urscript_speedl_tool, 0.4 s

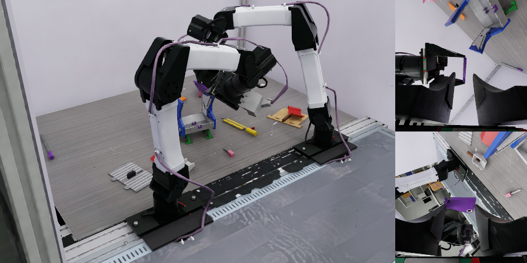R 17 519 1184, -46 60 -65, 37 80 47, 52. L 46 515 1149, -30 58 75, -45 61 -65, 34. Camera 745, 0 50 86, 100 0 0

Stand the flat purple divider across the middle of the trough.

speedl(in_tool([0.001, 0.001, 0.000, -0.01, 0.00, 0.00]), a=5) # right
rq_move(223) # right
speedl(in_tool([0.002, 0.004, 0.011, -0.01, 0.00, 0.00]), a=5) # left
rq_move(161) # left
